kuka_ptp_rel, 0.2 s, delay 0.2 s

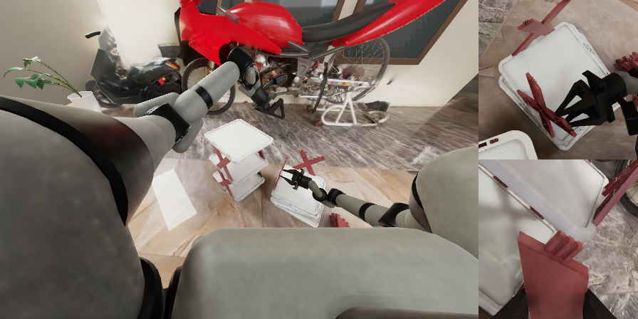R joints -15 36 -35 -56 -8 -55 -9, 525 -165 178, 61 77 -17, 69 -41 59, 29. L joints -60 9 -34 -76 24 63 -57, 600 -90 468, 4 -70 -71, -90 -34 28, 89. Torso joints 35. Base. Camera 63 59 751, 70 0 -71, 0 -100 0

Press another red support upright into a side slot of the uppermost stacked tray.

R: PTP_REL {A1 0.16, A2 0.18, A3 -0.65, A4 -0.12, A5 -0.06, A6 0.78, A7 0.01}
R: GRIP(53.7)
